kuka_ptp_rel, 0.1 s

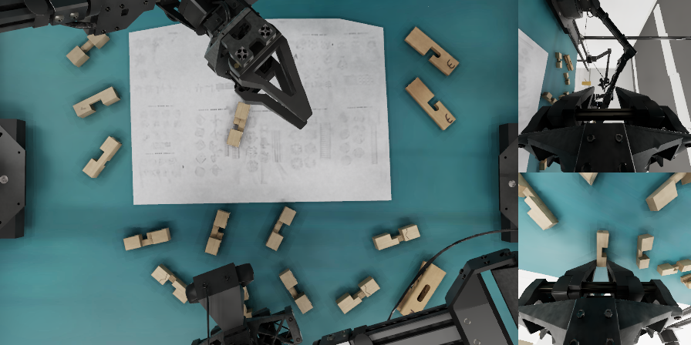R joints 24 46 -26 0 71 94, -227 18 16, 0 -3 -100, 35 -94 2, 19. L joints 32 25 12 -98 80 36, 76 -36 232, -70 -71 0, 1 0 100, 47. Camera -4 6 698, 2 0 -100, 1 -100 0

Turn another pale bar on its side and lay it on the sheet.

R: PTP_REL {A1 -0.92, A2 -3.94, A3 1.99, A4 0.03, A5 1.81, A6 -3.17}
R: GRIP(0.0)
L: GRIP(48.0)
